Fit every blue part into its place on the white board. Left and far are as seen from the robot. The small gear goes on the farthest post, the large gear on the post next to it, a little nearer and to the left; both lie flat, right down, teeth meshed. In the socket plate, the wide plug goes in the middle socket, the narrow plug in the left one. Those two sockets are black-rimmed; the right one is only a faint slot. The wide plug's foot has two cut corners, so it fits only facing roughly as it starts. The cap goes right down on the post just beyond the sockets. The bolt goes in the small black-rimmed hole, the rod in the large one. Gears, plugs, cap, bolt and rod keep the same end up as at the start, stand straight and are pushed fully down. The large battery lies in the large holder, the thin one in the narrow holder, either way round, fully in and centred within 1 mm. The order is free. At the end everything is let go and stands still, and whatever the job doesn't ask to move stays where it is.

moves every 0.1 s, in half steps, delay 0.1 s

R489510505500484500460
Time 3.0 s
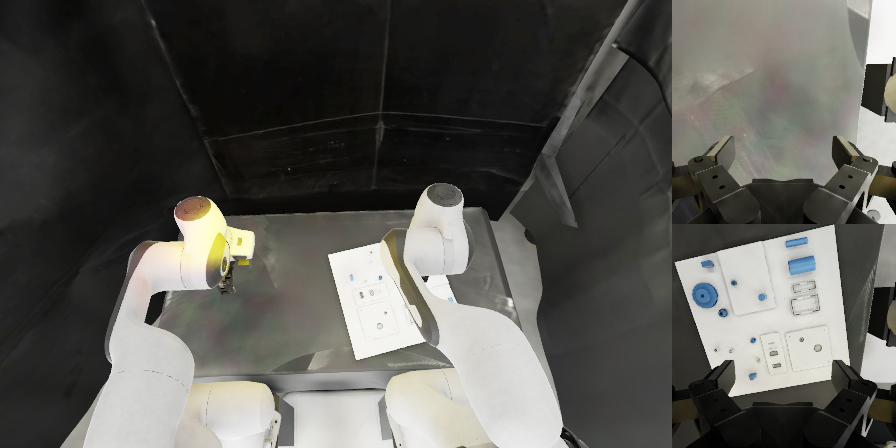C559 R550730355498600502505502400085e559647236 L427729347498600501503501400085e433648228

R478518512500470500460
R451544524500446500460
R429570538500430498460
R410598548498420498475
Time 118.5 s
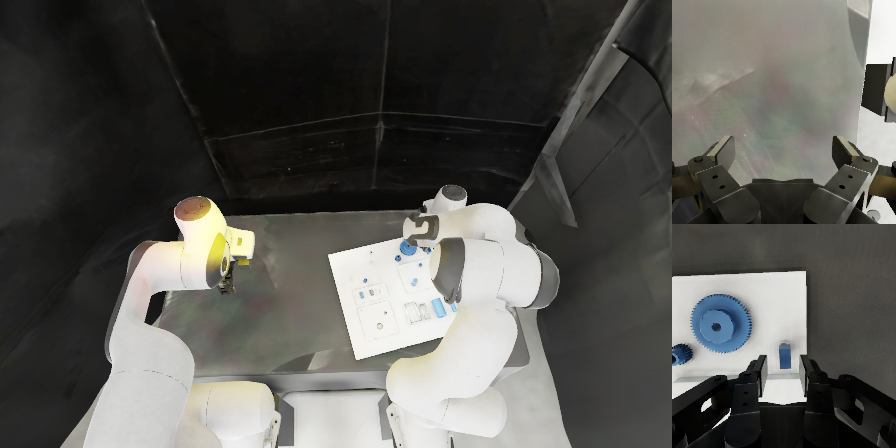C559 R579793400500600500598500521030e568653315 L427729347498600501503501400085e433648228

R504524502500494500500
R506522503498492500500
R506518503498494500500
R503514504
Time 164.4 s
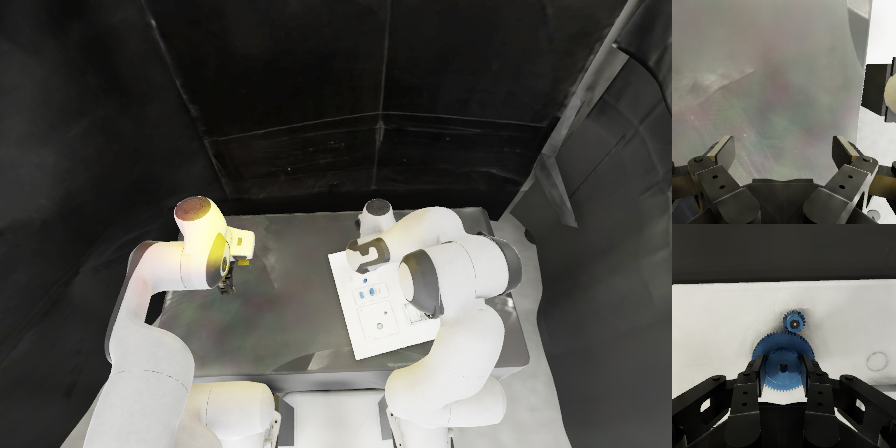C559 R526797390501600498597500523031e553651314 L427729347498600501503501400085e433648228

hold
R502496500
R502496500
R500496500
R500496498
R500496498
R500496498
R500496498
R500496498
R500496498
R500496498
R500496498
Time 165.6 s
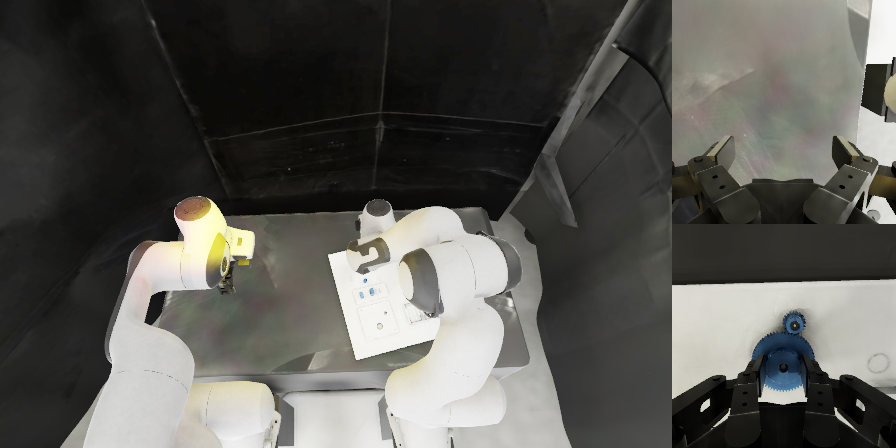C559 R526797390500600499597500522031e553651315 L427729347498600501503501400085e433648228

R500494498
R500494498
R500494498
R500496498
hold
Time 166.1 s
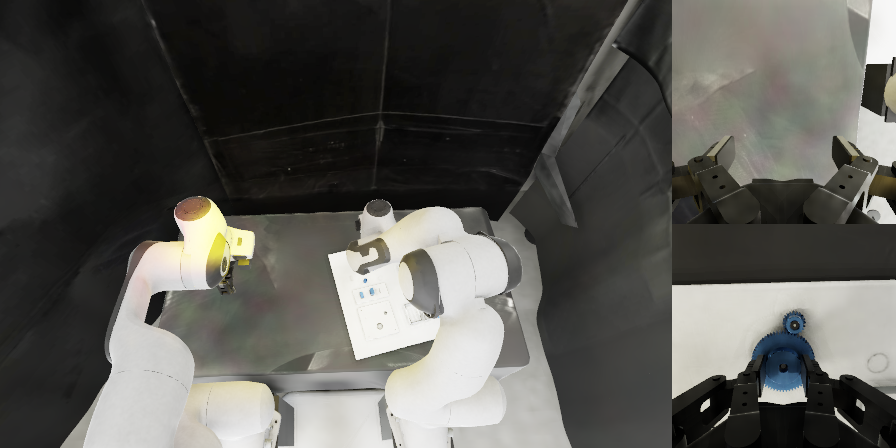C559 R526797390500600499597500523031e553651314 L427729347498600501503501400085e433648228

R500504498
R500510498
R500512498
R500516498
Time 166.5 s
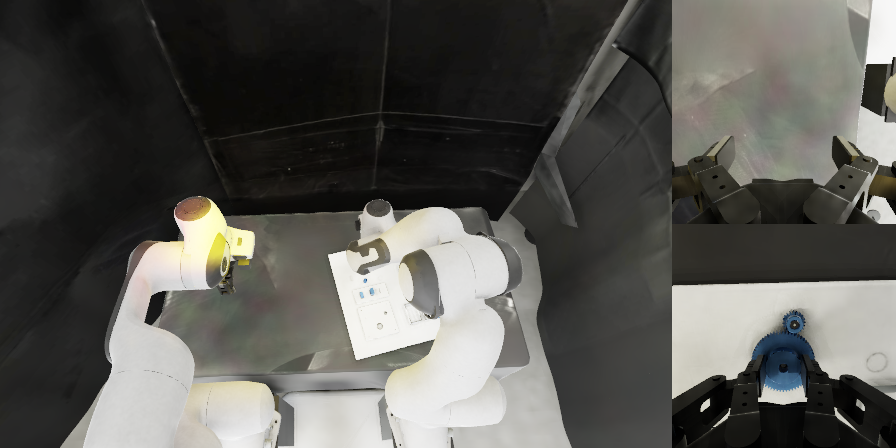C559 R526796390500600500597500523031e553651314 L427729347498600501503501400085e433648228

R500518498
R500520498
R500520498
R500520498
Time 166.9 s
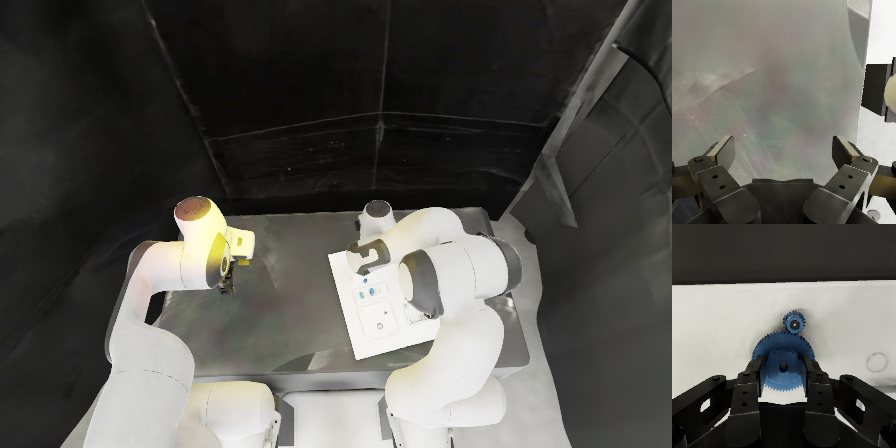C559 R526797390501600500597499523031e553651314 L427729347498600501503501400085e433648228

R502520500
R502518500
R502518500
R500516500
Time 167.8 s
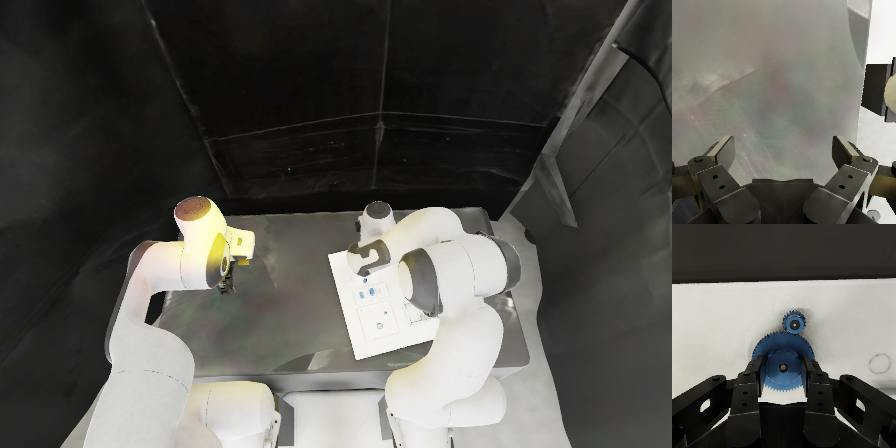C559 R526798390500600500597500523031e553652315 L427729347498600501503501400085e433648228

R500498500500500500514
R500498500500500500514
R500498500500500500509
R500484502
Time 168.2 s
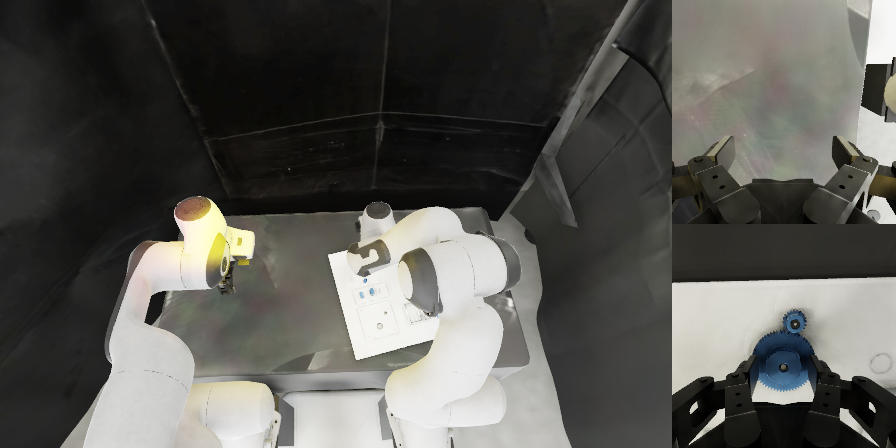C559 R526799389500600500597500523045e553652315 L427729347498600501503501400085e433648228

R500472504
R500456504
R502444502
R519434496
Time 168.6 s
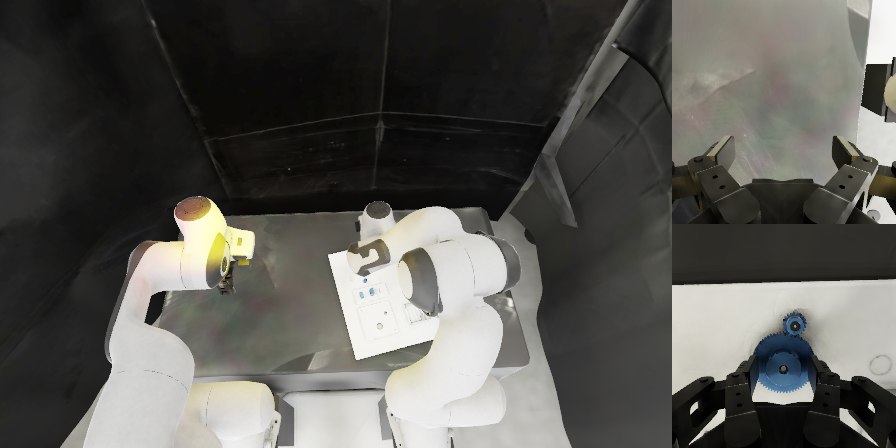C559 R526797391500600501597499522045e553651314 L427729347498600501503501400085e433648228

R533428490496500500500
R573436482494498501485
R608448477492496501485
R637462470492496503486
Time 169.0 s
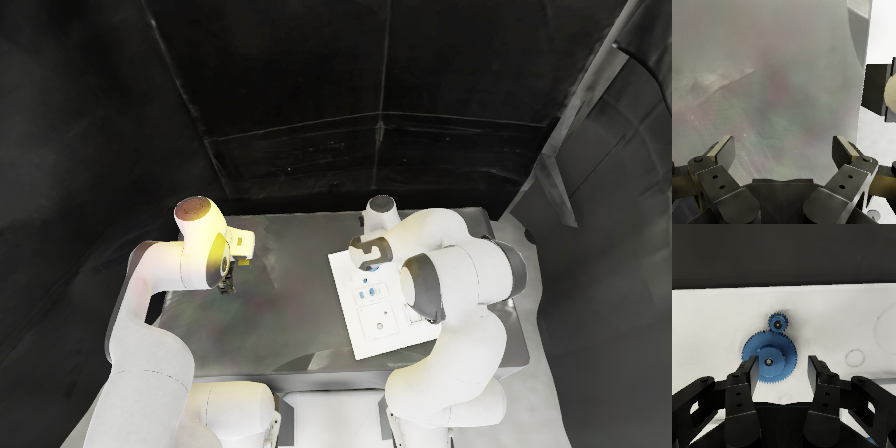C559 R534791392502600500597498522031e554649310 L427729347498600501503501400085e433648228

R649472463492496503500
R648478461492496503500
R639480462492496503500
R615484465491496505500
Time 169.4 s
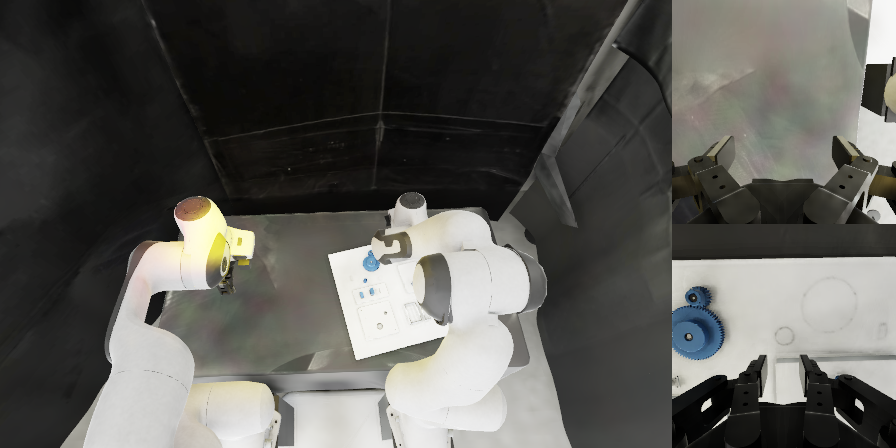C559 R554790390503600497597497523030e559647308 L427729347498600501503501400085e433648228

R592488469493496505500
R555496474495496505500
R527502479495496505500
R506500483497496506500
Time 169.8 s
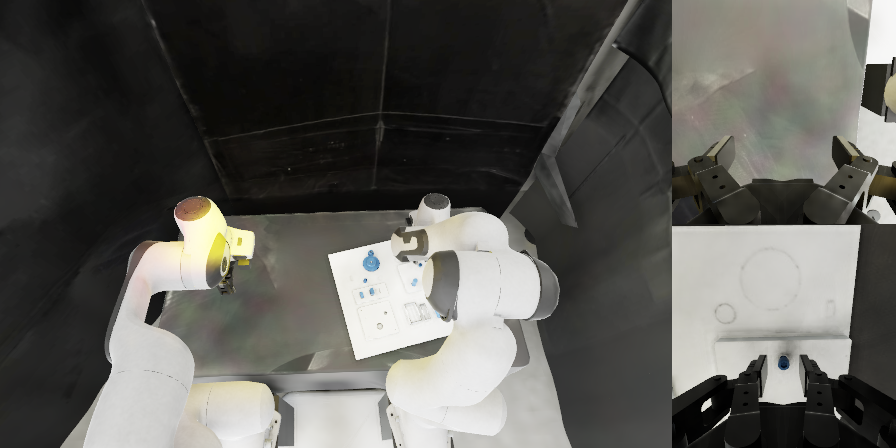C559 R569791387504600495597497523030e563647307 L427729347498600501503501400085e433648228

R495500487497496506500
R495496489497496506500
R497496492499496506500
R497494492499496506500
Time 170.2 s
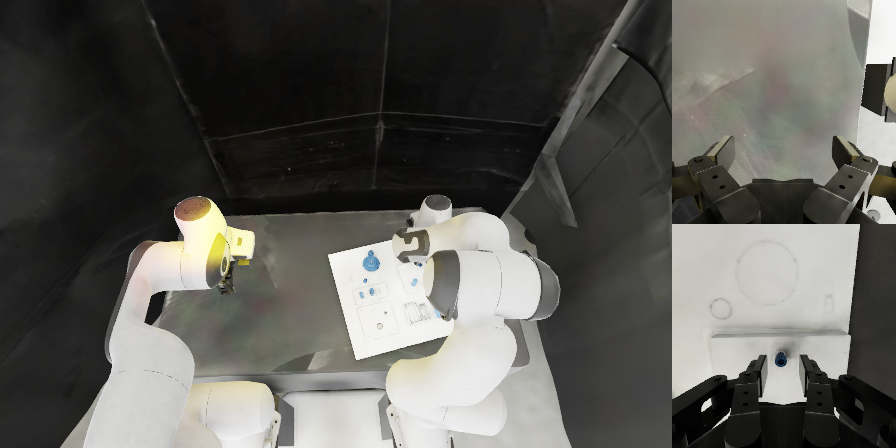C559 R570792386504600494597498523030e563647307 L427729347498600501503501400085e433648228

R497494492499496506500
R497494492499498506500
R497494494
R499494494
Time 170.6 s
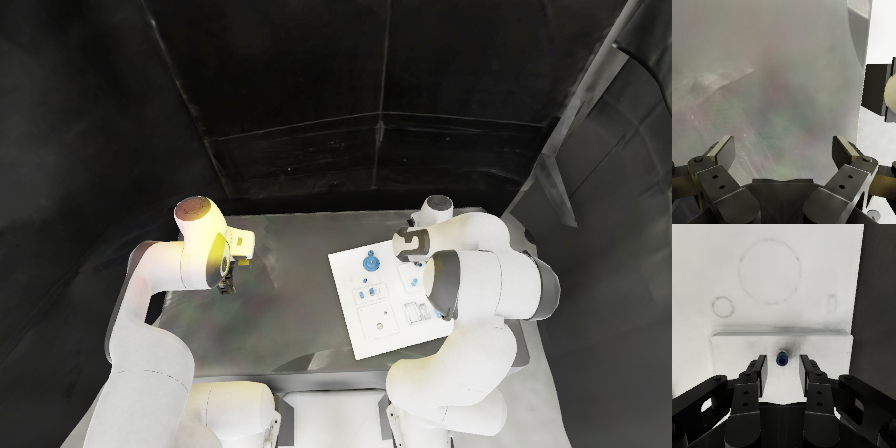C559 R570792386502600494597500525030e563647307 L427729347498600501503501400085e433648228

R497492496
R497492496
R498492498
R498492496
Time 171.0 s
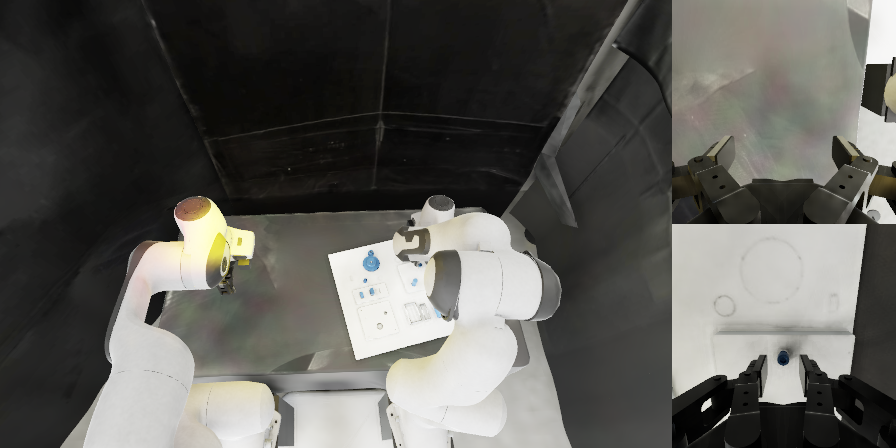C559 R570792386501600494597501525030e563647307 L427729347498600501503501400085e433648228

R500494496
R500496496
hold
hold
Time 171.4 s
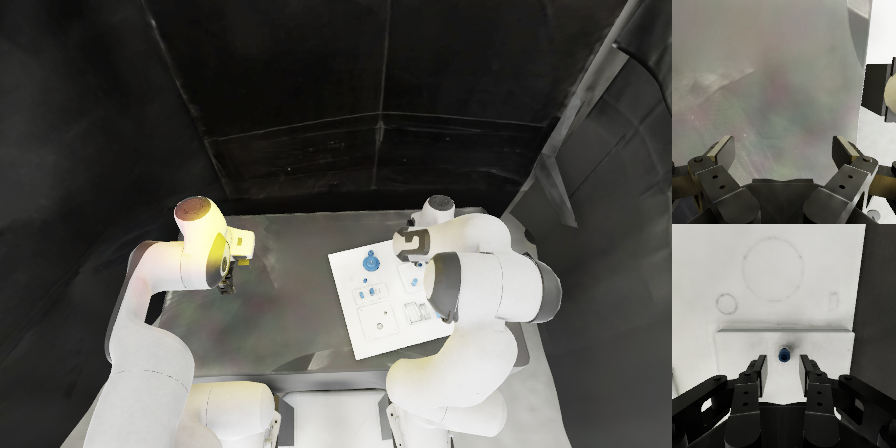C559 R569791385501600494597500525030e563647306 L427729347498600501503501400085e433648228

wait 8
R502510504
R502516504
R502516504
R502522504
R501528506
R501532506
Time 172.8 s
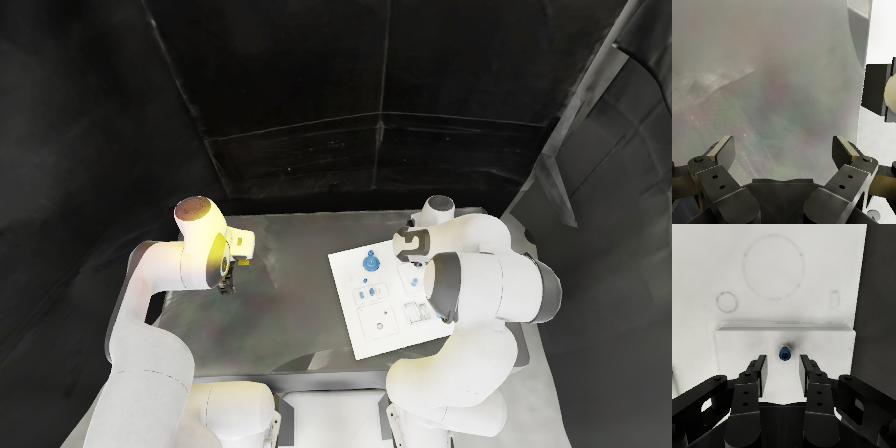C559 R569791385501600493597501525030e563647306 L427729347498600501503501400085e433648228

R503530508
R503528510
R505526513
R507522513
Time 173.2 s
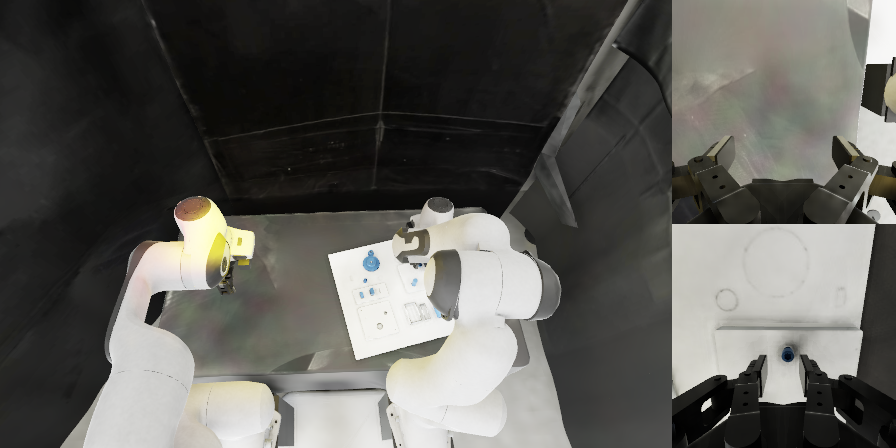C559 R569793384501600492597501525030e563648307 L427729347498600501503501400085e433648228

R506518515
R506516515
R506516515
R506514515
R506514515
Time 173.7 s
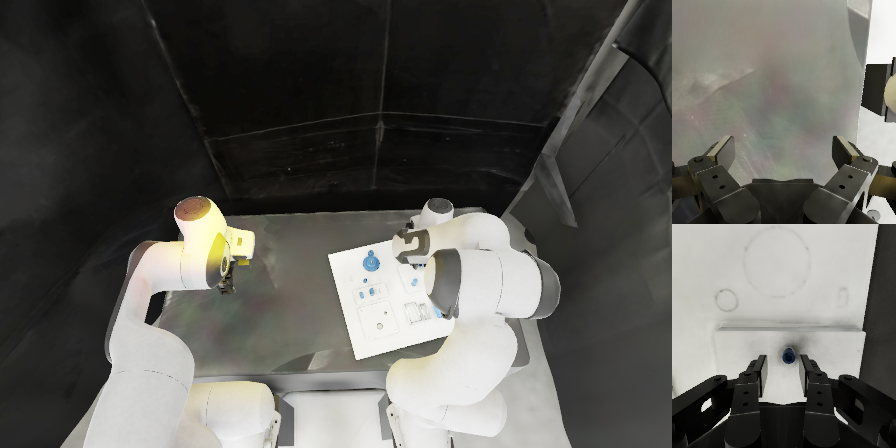C559 R569794384500600493597501525030e564648308 L427729347498600501503501400085e433648228

R507514511
R507512509
R505506509
R501502506
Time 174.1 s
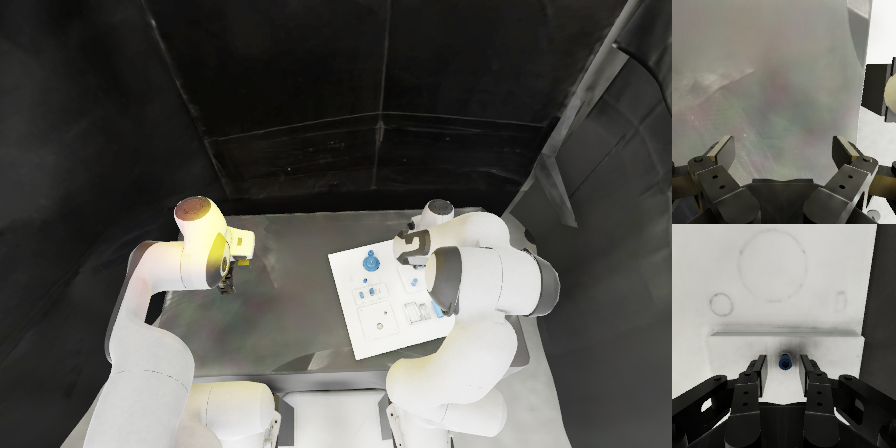C559 R570796385501600494597501525030e564649309 L427729347498600501503501400085e433648228

R500498504
R498496502
R496496498
R496496498
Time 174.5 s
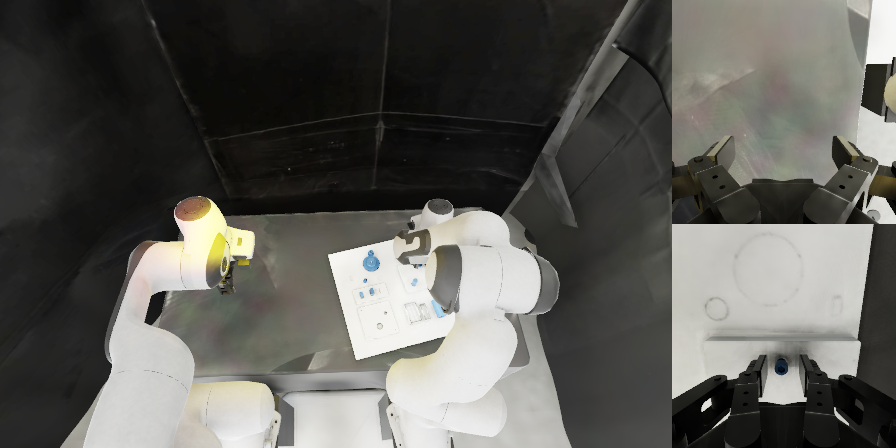C559 R570796386501600494597500525030e565649310 L427729347498600501503501400085e433648228

R498496496
R500496496
R502496496
R502496496
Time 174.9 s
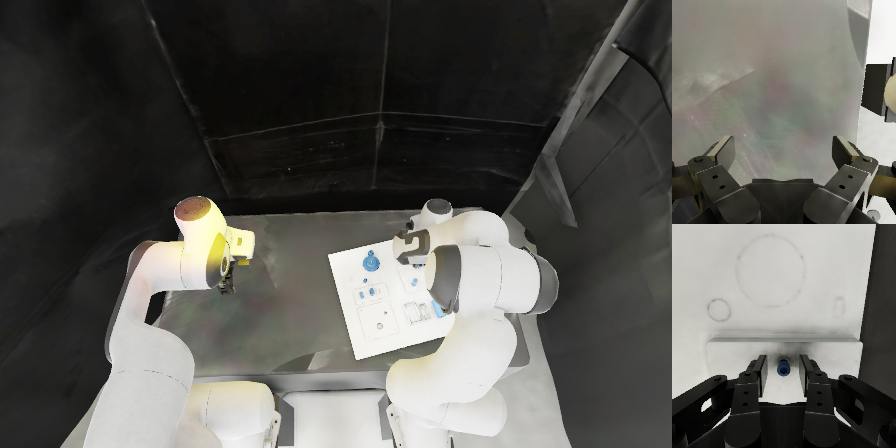C559 R570796386501600494597500525030e564649310 L427729347498600501503501400085e433648228

R500496496
R500496496
R500496496
R500496496
R500496496
R500496496
R500496496
R500498498500500500470
R500500500500500500470
R500500500500500500471
R500502498500500500486
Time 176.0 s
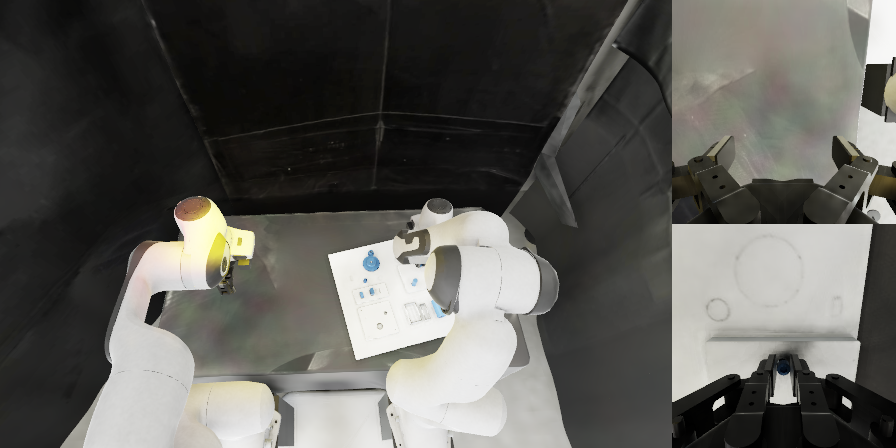C559 R570796386501600494597500525013e564649310 L427729347498600501503501400085e433648228

R500490498500500500488
R500480498500500500488
R498466500500500500488
R498456500
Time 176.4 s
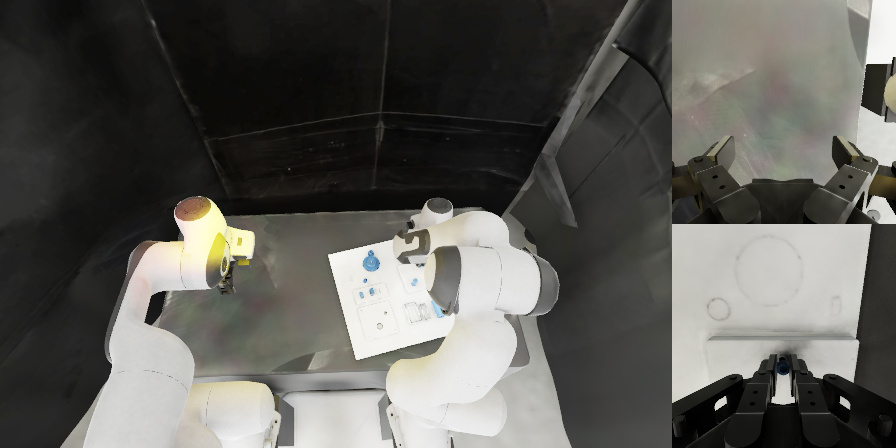C559 R570794386502600494597500525012e564648308 L427729347498600501503501400085e433648228

R497442496
R493434493
R473436473
R453440452
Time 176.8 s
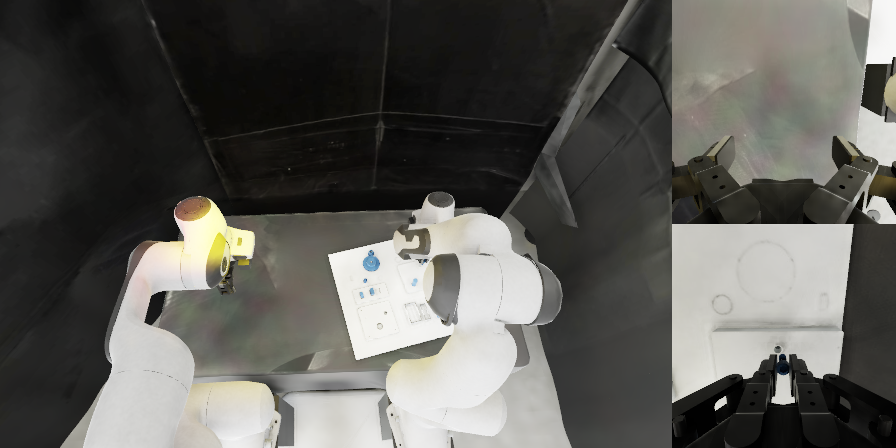C559 R571786386504600494597497525012e561645302 L427729347498600501503501400085e433648228

R443450441499500506490
R434468428499500506490
R431480421501500506490
R427492417501500506490
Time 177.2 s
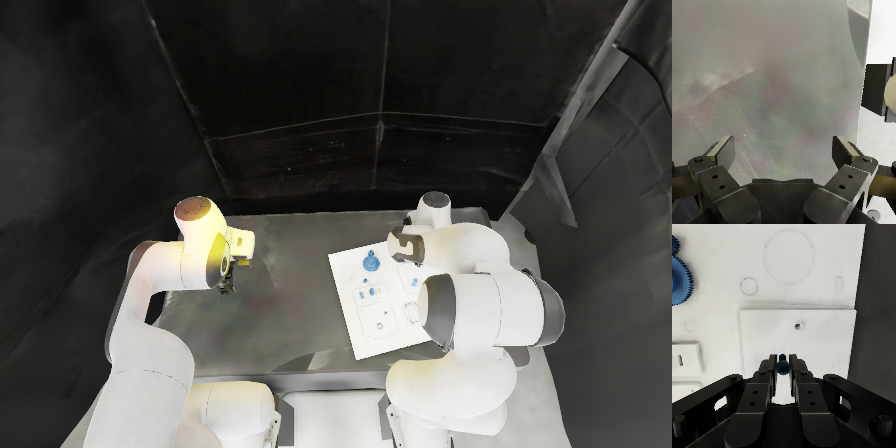C559 R565780379504600493597498525012e558642293 L427729347498600501503501400085e433648228

R445498437501502506490
R445498439503502504490
R443498441503504504490
R433500434505504505490
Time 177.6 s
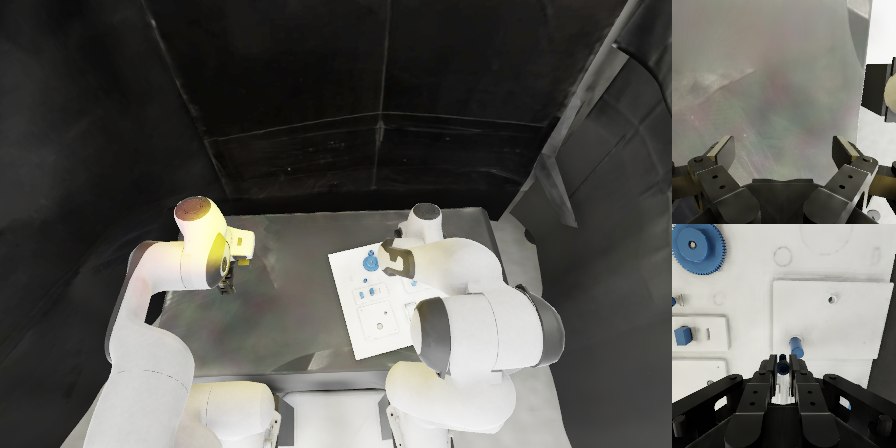C559 R556779367504600491596499527012e553640283 L427729347498600501503501400085e433648228

R446500449505504505490
R446498445505504505490
R444498443505504505490
R437500434505504505490
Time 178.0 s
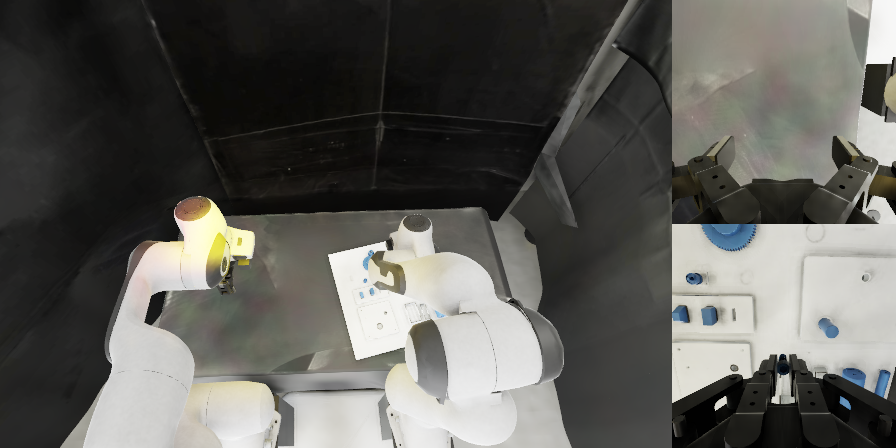C559 R550779359503600491596499527012e551639276 L427729347498600501503501400085e433648228

R450500450506504503490
R450512448506504503490
R453522452506504503490
R453532452505504505490
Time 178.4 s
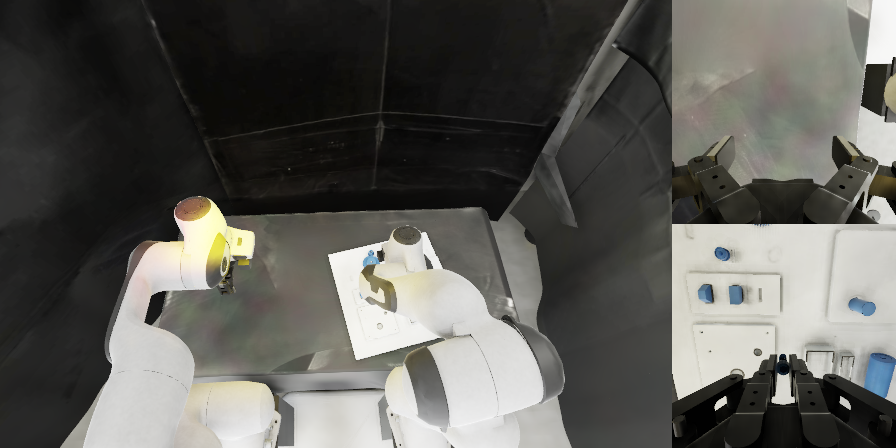C559 R543780351503600491596499527012e549639269 L427729347498600501503501400085e433648228

R462530463505504505490
R471532476506504503490
R479532489506506503490
R482534496503506504490
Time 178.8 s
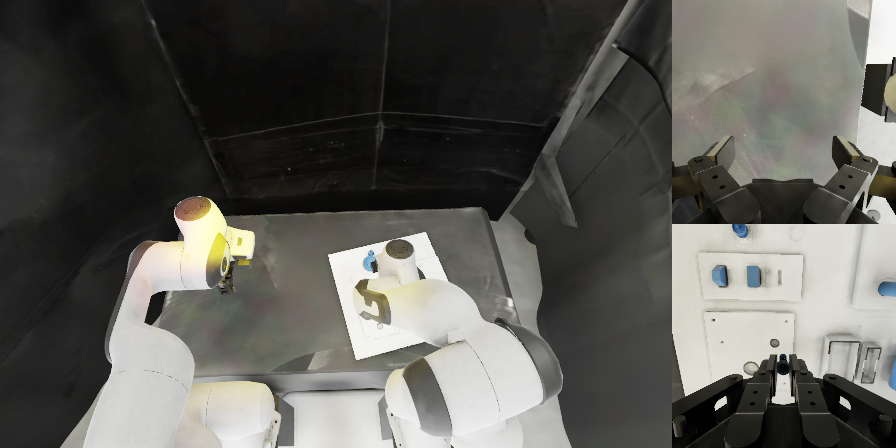C559 R538784345504600492596499527012e548639268 L427729347498600501503501400085e433648228

R482536498503504504490
R482538500501504506490
R482536502499504506490
R482536502499504506490
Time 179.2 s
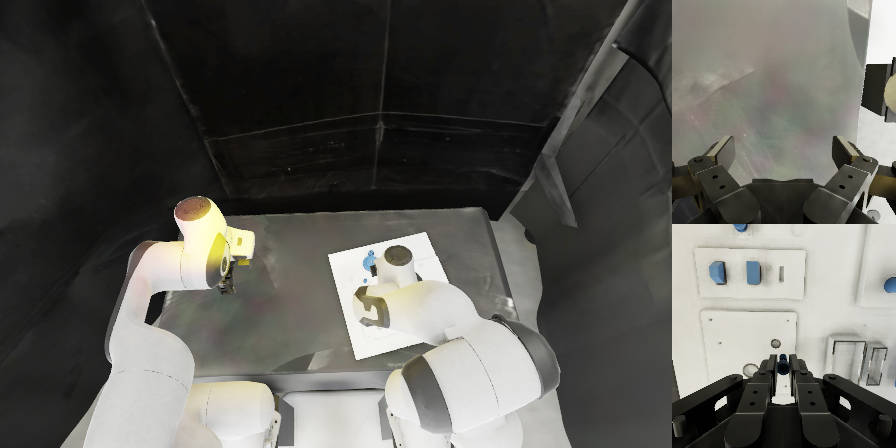C559 R538787343504600494596498527012e548639269 L427729347498600501503501400085e433648228

R483534504500504504490
R485536506500504504490
R487532507
R491526507
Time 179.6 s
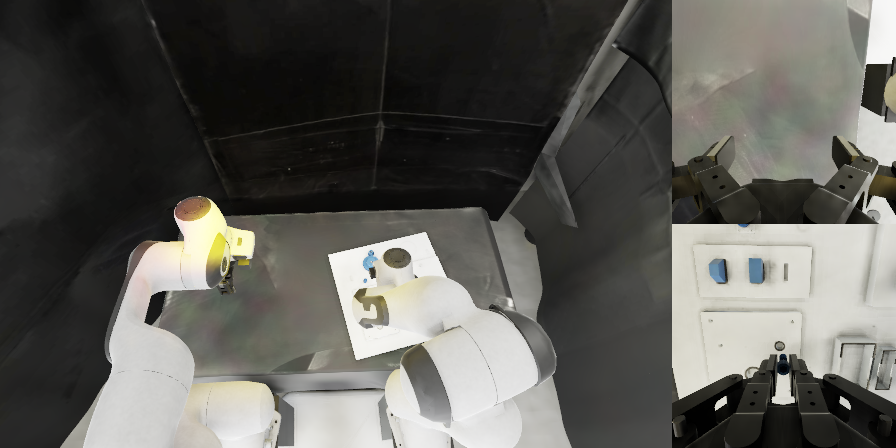C559 R537790343503600494597499526012e548639273 L427729347498600501503501400085e433648228

R493520509
R495516509
R495514511
R495514511
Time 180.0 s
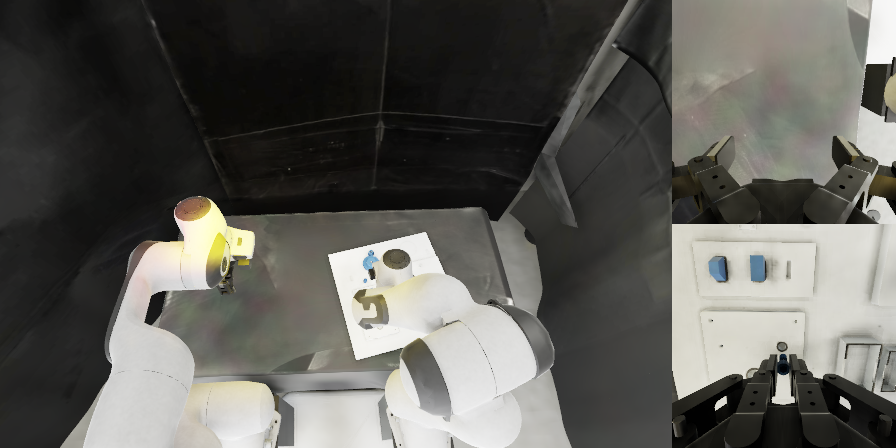C559 R537791343503600493597499526012e548639276 L427729347498600501503501400085e433648228

R495514509
R495512507
R495506505
R495502505
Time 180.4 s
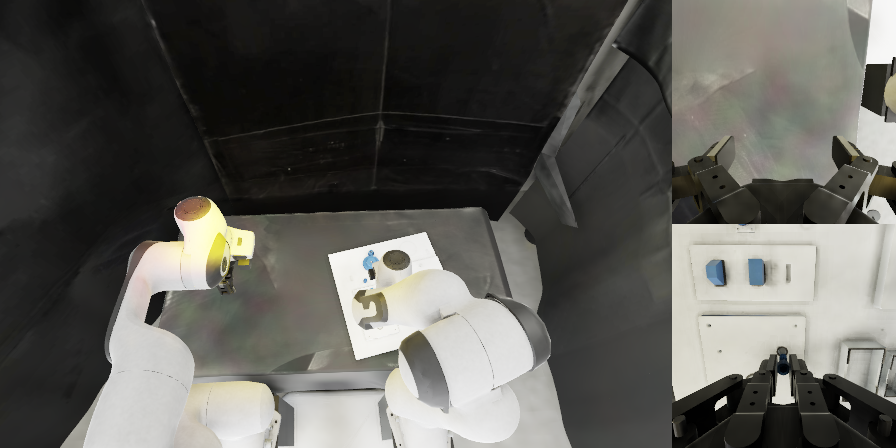C559 R536793343502600493597500525012e548639278 L427729347498600501503501400085e433648228

R498498504
R500496502
R502496500
R502496498
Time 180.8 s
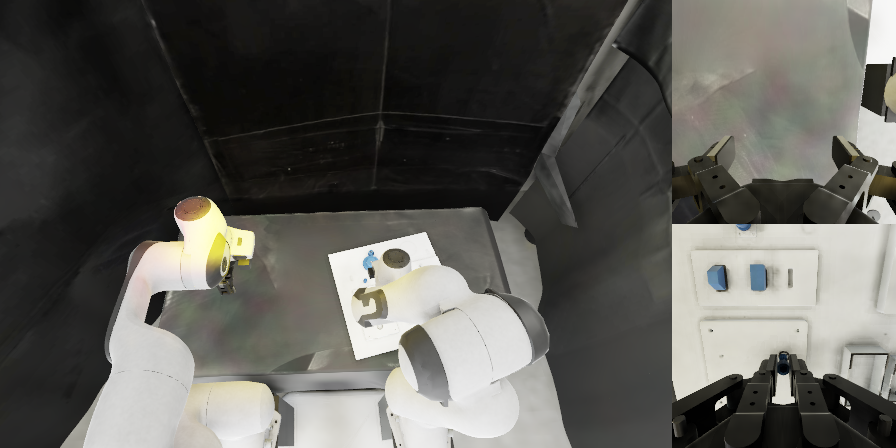C559 R536793344501600493597500525012e548640280 L427729347498600501503501400085e433648228

R502496498
R502496498
R502496498
R502496498
R502496498
R502496498
R502496498
R502496498
R502496498
R502496496
R502498496
R502498496
R501500494
R500500496
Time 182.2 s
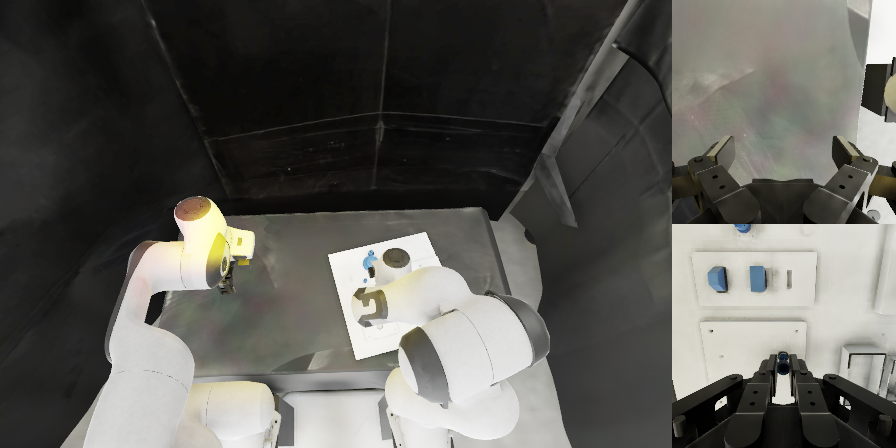C559 R536793344502600494597500525012e548640279 L427729347498600501503501400085e433648228

hold
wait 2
R498506498
R498512496
R498514496
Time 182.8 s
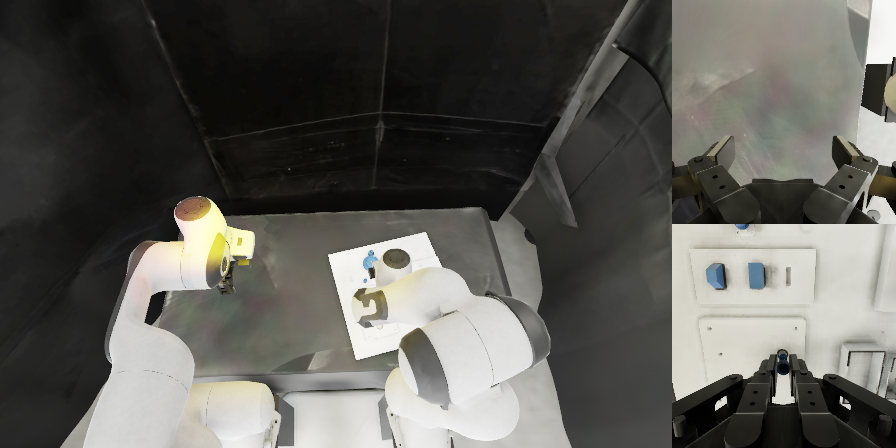C559 R536793344502600493597500525012e548640279 L427729347498600501503501400085e433648228

R498514498
R498512502
R495510505
R495510505
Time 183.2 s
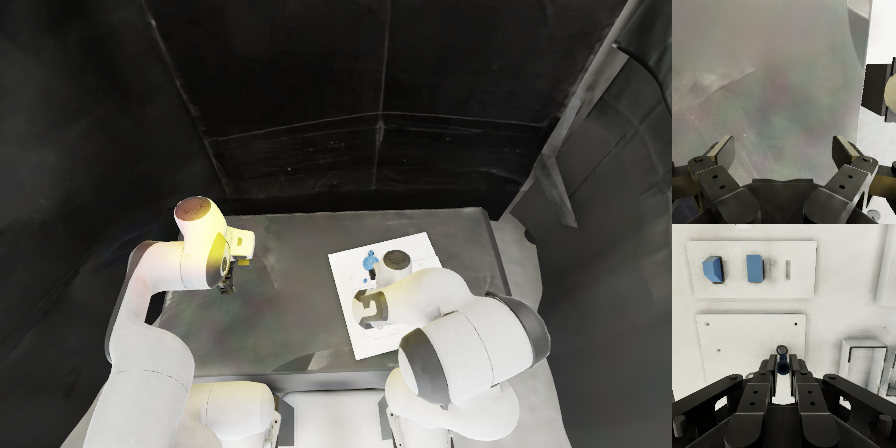C559 R537793342502600493597500525012e548640279 L427729347498600501503501400085e433648228

R495510505
R495510505
R495510505
R496510503
R498510502
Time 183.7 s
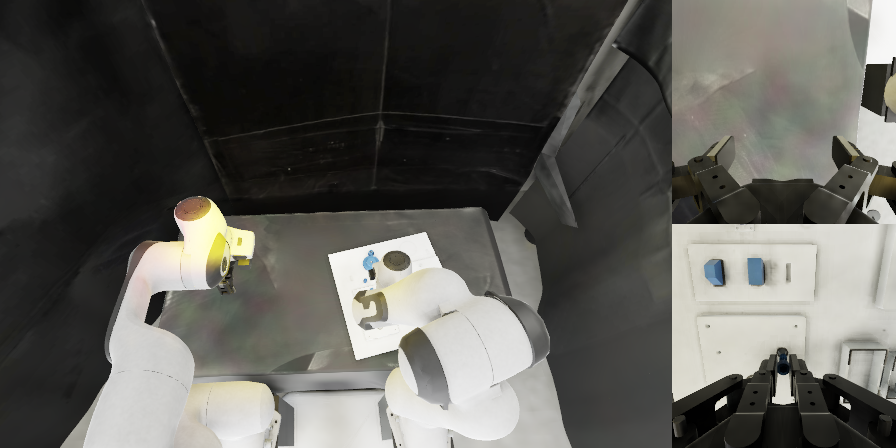C559 R536793343502600494597500525012e548640279 L427729347498600501503501400085e433648228

R498508502
R500506502
R500506502
R500504504
R497504506
R497504508
R497504510
R495504511
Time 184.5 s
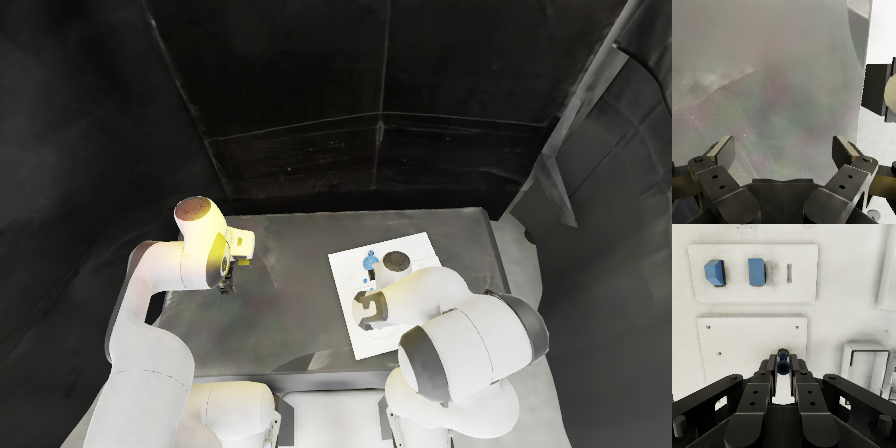C559 R536794343502600494597500525012e548640280 L427729347498600501503501400085e433648228

R495504511
R495504511
R497504510
R497504508
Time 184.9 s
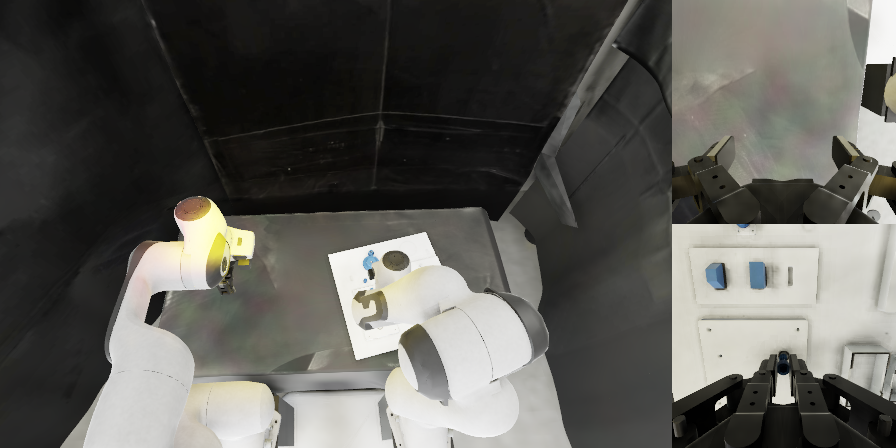C559 R536794344502600494597500525012e548640281 L427729347498600501503501400085e433648228

R497502506
R497500506
R497500506
R497498506
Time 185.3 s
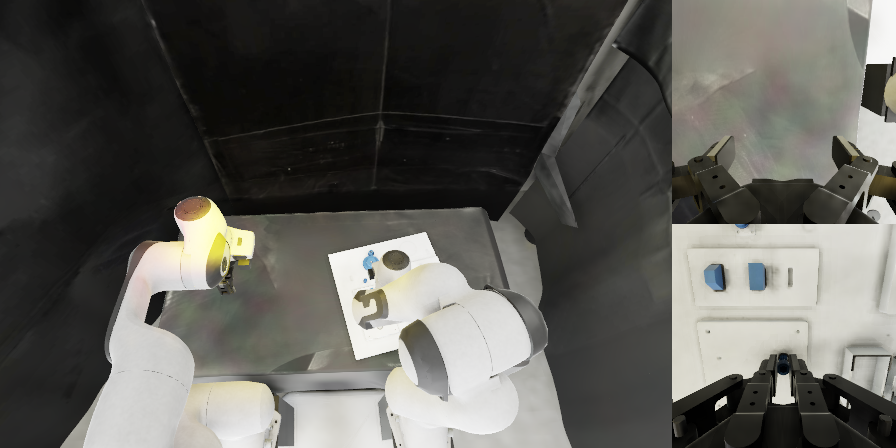C559 R536795344502600494597500525012e548640282 L427729347498600501503501400085e433648228

R497498506
R497496506
R498498502
R500500500
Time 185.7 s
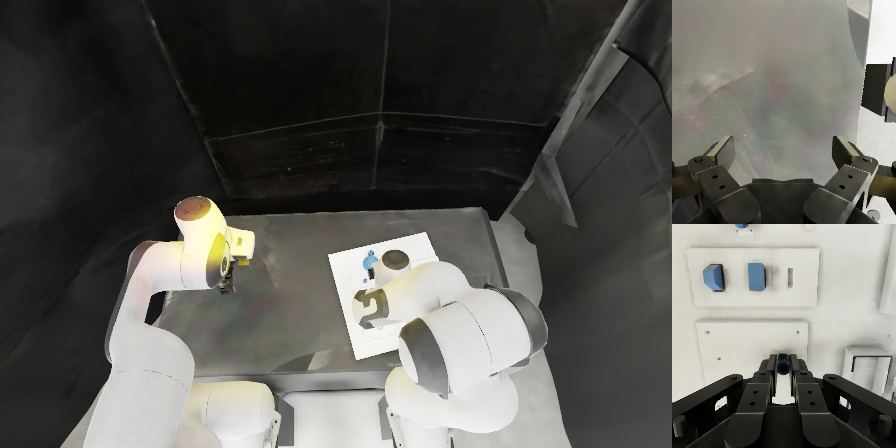C559 R536795344502600493597500525012e549640283 L427729347498600501503501400085e433648228

R500504500
R500506498
R500510498
R502512496
R502512496
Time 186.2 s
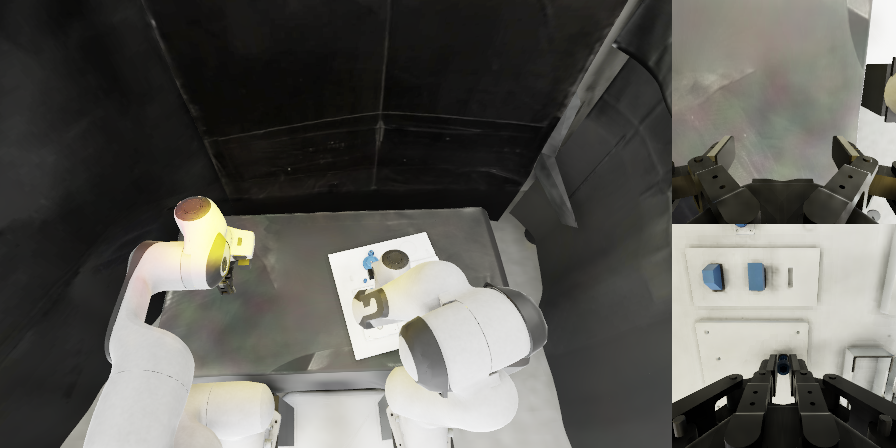C559 R536795344502600493597500525012e549640283 L427729347498600501503501400085e433648228

R502514496
R502510496
R502508496
R502508496
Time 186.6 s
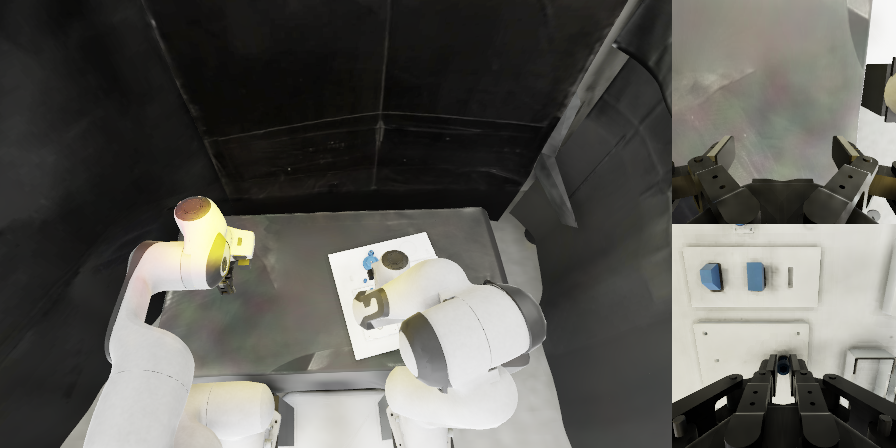C559 R536796344502600493597500525012e549640284 L427729347498600501503501400085e433648228

R502508496
R502508496
R502508496
R502508496
R502508496
R502504498500500500518
R500498498500500500518
R500498498500500500518
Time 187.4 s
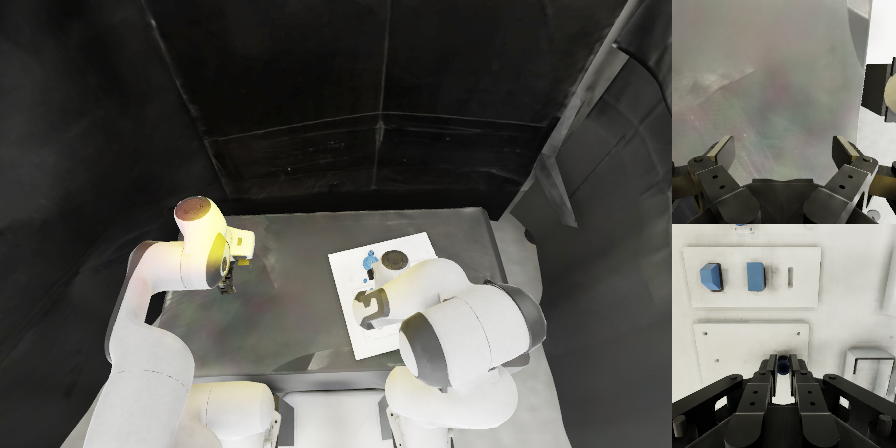C559 R536796344502600493597500525016e549640285 L427729347498600501503501400085e433648228

R502500498500500500510
R504490497
R505478495
R505466495
